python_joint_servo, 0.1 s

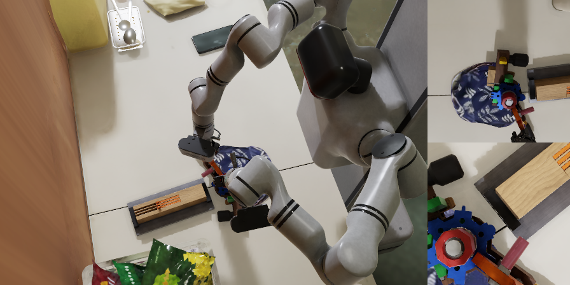R joints -61 -106 -54 -68 28 -34 124, 330 -88 61, 0 0 -100, 87 -50 0, 0. L joints -61 -54 123 98 66 75 36, 301 98 281, -1 -42 -91, 100 0 -1, 0. Camera 436 542 1385, -9 -44 -89, -98 21 0
right.servo_j([-1.066, -1.844, -0.939, -1.188, 0.492, -0.588, 2.163])
right.gripper.move(0.000)
left.servo_j([-1.073, -0.951, 2.145, 1.705, 1.157, 1.301, 0.625])
left.gripper.move(0.000)

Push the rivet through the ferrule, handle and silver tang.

right.servo_j([-1.082, -1.858, -0.940, -1.171, 0.492, -0.583, 2.166])
